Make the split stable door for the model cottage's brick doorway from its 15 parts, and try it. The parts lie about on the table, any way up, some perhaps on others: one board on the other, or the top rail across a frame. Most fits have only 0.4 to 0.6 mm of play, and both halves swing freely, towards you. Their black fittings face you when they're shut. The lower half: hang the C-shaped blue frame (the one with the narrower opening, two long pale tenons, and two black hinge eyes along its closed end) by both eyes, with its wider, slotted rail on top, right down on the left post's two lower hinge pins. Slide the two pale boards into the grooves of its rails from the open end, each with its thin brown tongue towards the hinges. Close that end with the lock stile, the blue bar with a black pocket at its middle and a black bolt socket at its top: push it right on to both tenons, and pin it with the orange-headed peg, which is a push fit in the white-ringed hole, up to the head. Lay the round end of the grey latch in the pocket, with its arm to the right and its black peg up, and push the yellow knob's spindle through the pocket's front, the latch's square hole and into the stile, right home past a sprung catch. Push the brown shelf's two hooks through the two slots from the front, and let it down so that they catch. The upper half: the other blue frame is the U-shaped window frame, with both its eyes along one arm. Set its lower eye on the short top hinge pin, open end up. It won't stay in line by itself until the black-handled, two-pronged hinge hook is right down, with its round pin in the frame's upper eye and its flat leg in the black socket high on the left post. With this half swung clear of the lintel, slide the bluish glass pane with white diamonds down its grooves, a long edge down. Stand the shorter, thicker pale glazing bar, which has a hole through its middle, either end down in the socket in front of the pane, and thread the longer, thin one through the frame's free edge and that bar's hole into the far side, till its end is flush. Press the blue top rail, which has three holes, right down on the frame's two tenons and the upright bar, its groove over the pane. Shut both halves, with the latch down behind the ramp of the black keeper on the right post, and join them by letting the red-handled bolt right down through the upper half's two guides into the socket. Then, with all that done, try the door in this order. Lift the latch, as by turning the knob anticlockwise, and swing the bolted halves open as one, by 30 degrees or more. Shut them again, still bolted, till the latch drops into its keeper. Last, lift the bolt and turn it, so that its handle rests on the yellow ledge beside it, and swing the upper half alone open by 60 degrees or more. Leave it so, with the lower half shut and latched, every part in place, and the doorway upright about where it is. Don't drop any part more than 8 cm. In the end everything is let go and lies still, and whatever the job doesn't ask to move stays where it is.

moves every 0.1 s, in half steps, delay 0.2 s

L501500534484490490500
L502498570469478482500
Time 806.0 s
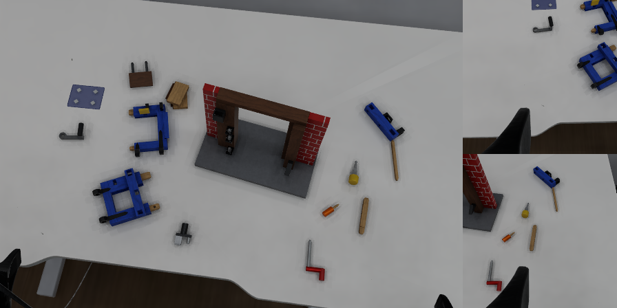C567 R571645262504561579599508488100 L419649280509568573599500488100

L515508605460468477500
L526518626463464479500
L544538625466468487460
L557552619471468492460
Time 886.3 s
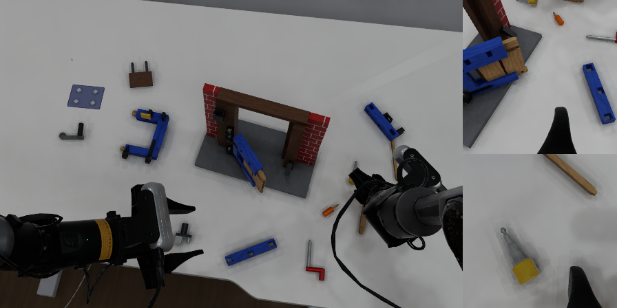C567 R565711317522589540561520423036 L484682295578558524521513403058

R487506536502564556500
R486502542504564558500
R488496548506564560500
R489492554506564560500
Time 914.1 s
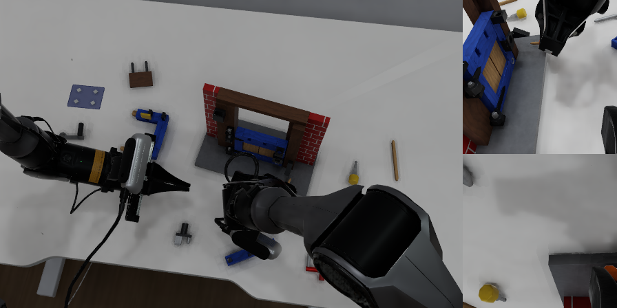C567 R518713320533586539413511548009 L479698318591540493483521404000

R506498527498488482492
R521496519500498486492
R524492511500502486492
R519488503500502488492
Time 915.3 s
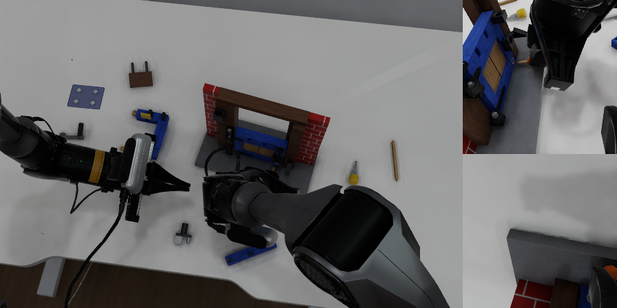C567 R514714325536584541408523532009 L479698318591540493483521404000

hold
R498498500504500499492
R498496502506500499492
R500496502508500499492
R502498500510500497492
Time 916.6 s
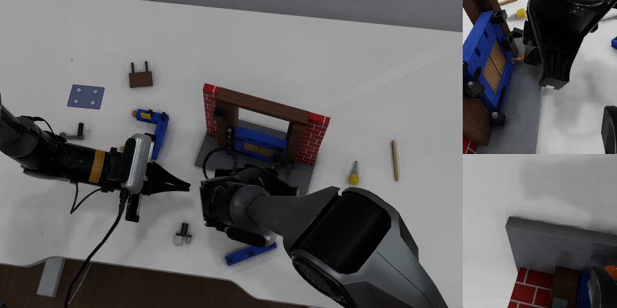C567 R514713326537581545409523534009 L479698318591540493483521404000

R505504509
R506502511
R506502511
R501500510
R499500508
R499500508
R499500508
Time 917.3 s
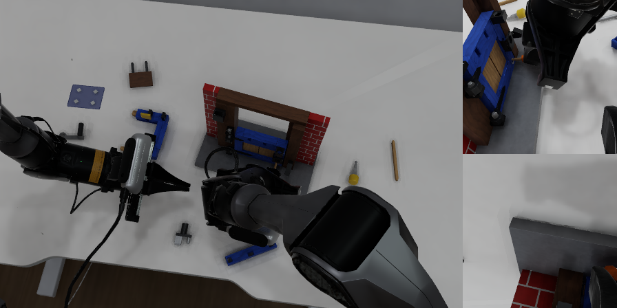C567 R515714326537581545409524533009 L479698318591540493483521404000

R501500508
R499498508
R501498508
R501498506
R501498506
R501498506
R501498506
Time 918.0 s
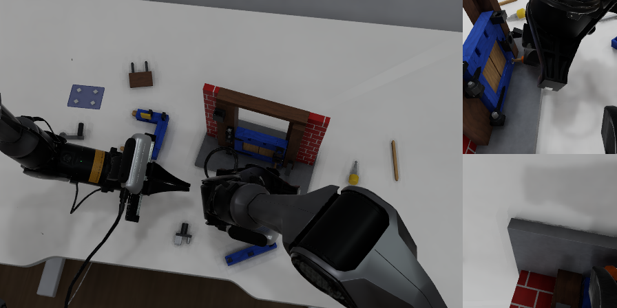C567 R515714327537581545409524533009 L479698318591540493483521404000

R501498506
R501498506
R501498504
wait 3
R497498496
R497498492498498502492
R497498492
R497498492
R494502485
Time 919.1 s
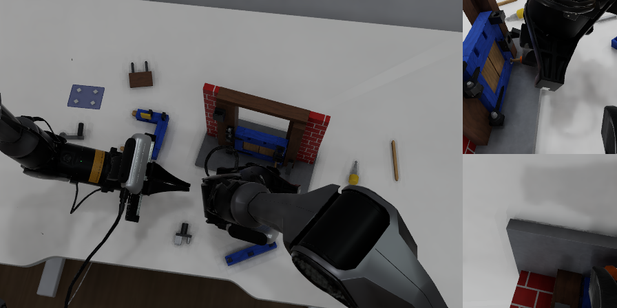C567 R515714327537581545409523534009 L479698318591540493483521404000

R492504475
R493504477
R493502479
R496502482
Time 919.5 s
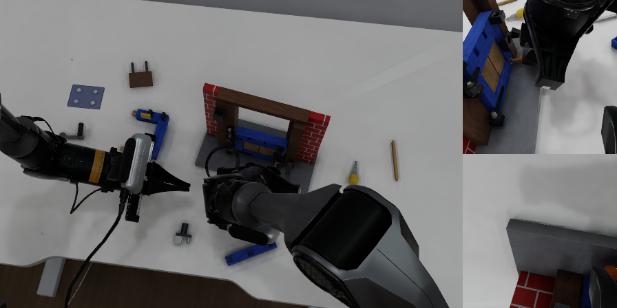C567 R515714327536582545408523533009 L479698318591540493483521404000

R498504488
R496504488
R496504488
R496504488
R496504488
R496502488
R496502488
R498502488
R498502488
R497502490
R499502492
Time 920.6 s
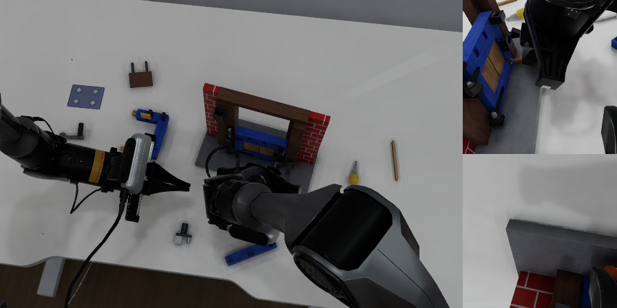C567 R515714327536582545408522533009 L479698318591540493483521404000

R499502492
R499502494
hold
hold
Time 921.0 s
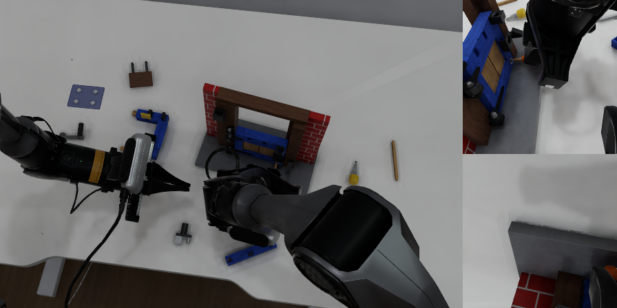C567 R515714326536582545408523532009 L479698318591540493483521404000

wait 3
R498498502498498502492
hold
hold
R501502504
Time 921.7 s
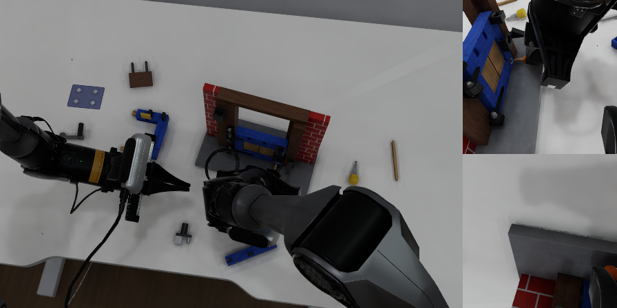C567 R515714326536582545408522532009 L479698318591540493483521404000

R501502506
R503502508
R506502511
R506502511
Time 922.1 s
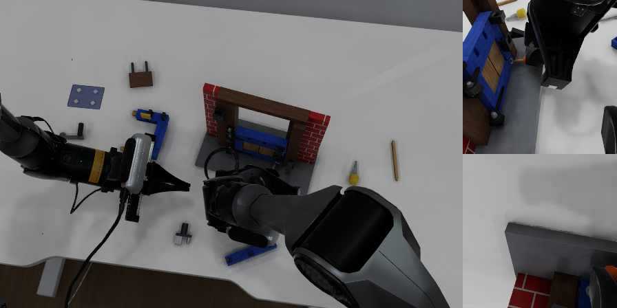C567 R514714326535582545408522531009 L479698318591540493483521404000

R504502514
R502502512
R499500510
R499500508
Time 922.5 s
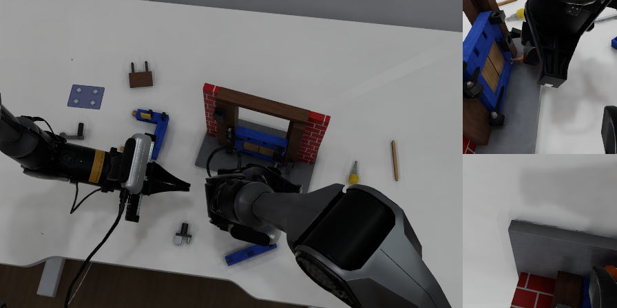C567 R515714327535582544408522531009 L479698318591540493483521404000

R497502508
R497500508
R497500508
R499502508
R499502506
R499500506
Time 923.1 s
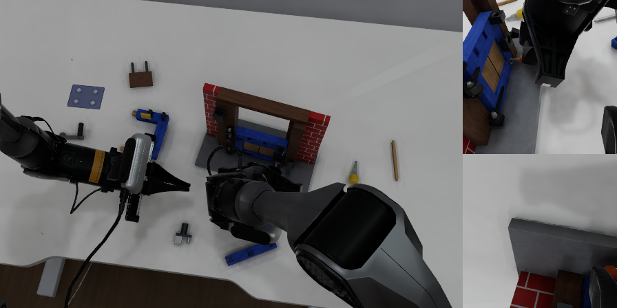C567 R515714327535583544408522531009 L479698318591540493483521404000

R499500504
hold
hold
hold
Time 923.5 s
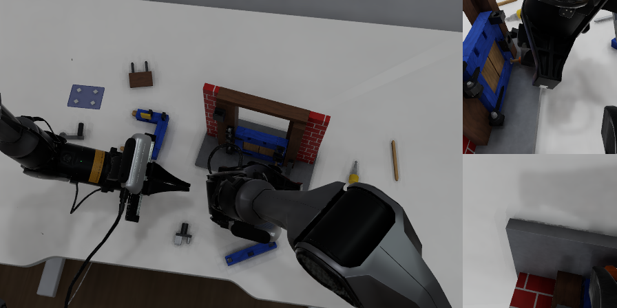C567 R515714328535583544408522532009 L479698318591540493483521404000

R501498506
R501498510
R504496514
R504496516
R504494518
R505494522
R505494522
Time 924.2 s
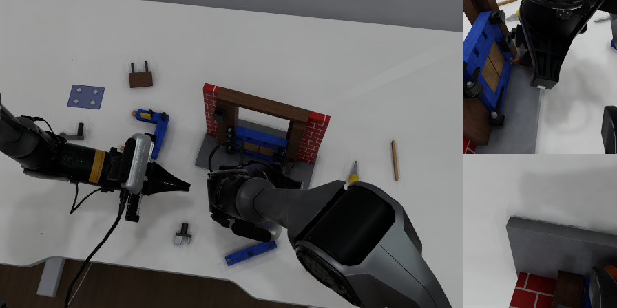C567 R516714328535583544408523531009 L479698318591540493483521404000

R504496516
R501498506
R499498504
R499498504
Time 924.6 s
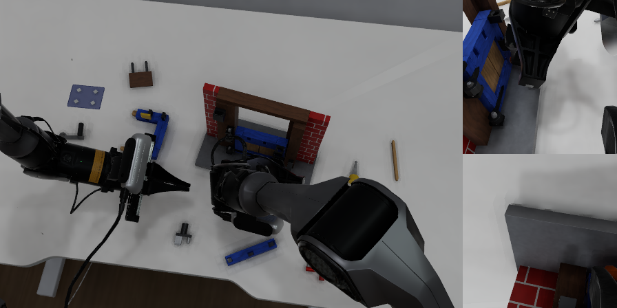C567 R516714330535583544408522532009 L479698318591540493483521404000

R499498504
R499498504
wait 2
R500498502502500500514
R500498502502500500512
R500498502502500500508
R503502495
R503502495
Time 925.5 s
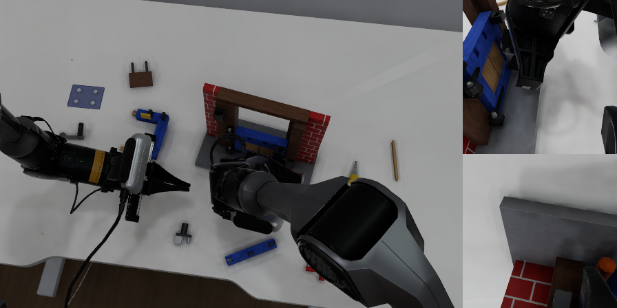C567 R516713331534582545407522531019 L479698318591540493483521404000

R503502495
R496488486
R491474477
R485464468496502499500
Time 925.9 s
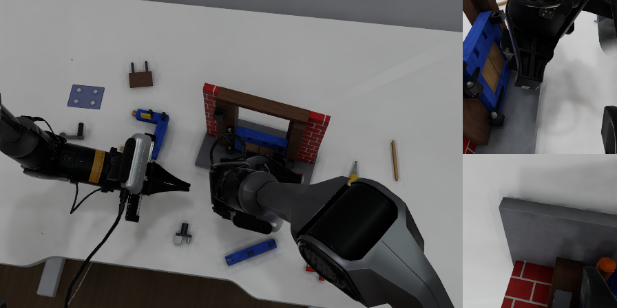C567 R516713331534582545408521532019 L479698318591540493483521404000

R486458459
R495474464494502497500
R500488474
R505500481495502497500
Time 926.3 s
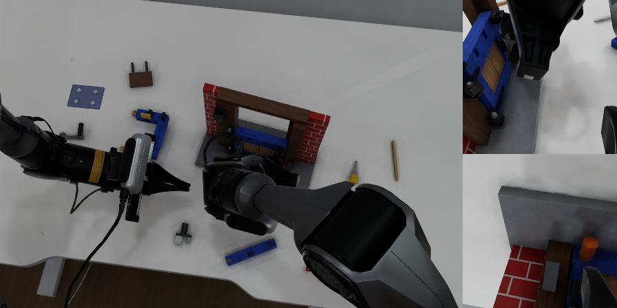C567 R513707329533582546407520531019 L479698318591540493483521404000

R510504483495502497500
R510504483495502497500
R510504484495502497500
R506502487
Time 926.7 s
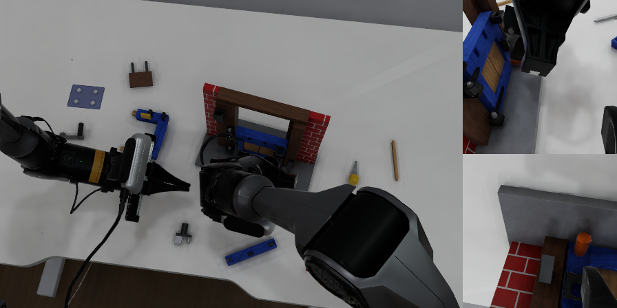C567 R512706328533583545407520531019 L479698318591540493483521404000

R505500491
R501500496
hold
hold
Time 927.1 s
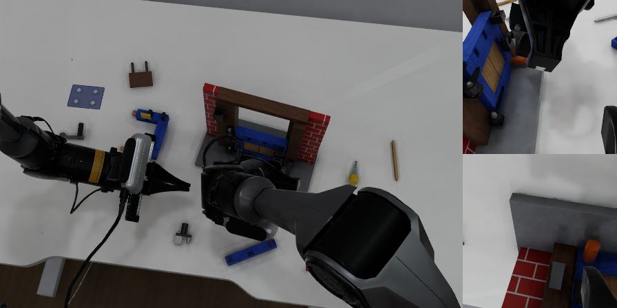C567 R513707327534583544408521532019 L479698318591540493483521404000

hold
L495500537499474504500
L490502574499450508500
L474504603496430513500
L457504613494420515500
L440506605490418516529
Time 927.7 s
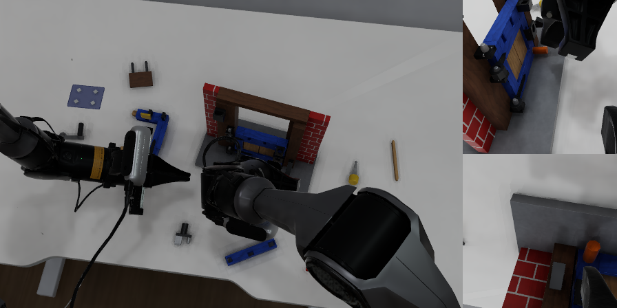C567 R513707327534583544408522532019 L478698327590543511502520402000

L427506597488418516529
L415508583484418514519
L405510570482418513500
L396512553479418509500
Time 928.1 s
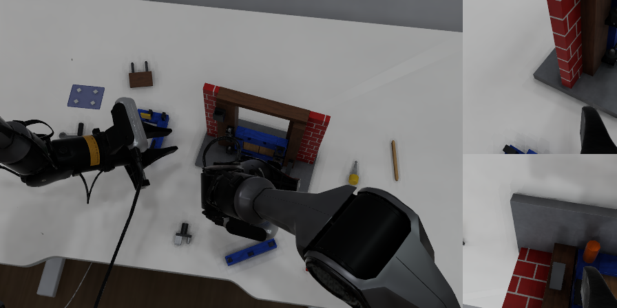C567 R513707327534583544408522532019 L469699342576550542539516409027

L390512539477416507500
L386514520474418504500
L384516506474418502500
L385516488474418500500
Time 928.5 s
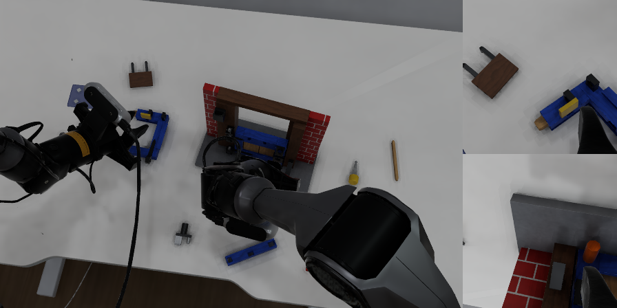C567 R513707327534583544408522532019 L453701351548560564574511434029

L388518475471418498500
L396518460473422494500
L404520451473426492500
L438528472481448493500
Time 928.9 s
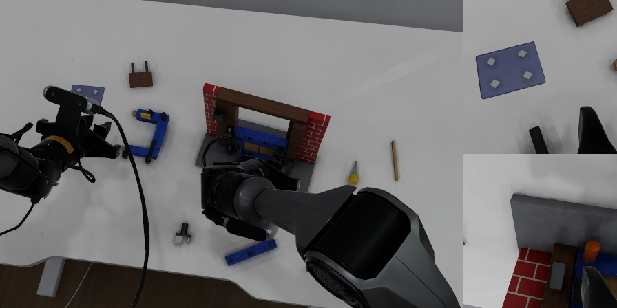C567 R513707327534583544408522532019 L432704350514570570597503478029

L465534499487470496500
L487526506494488499500
L495514507
L494504501
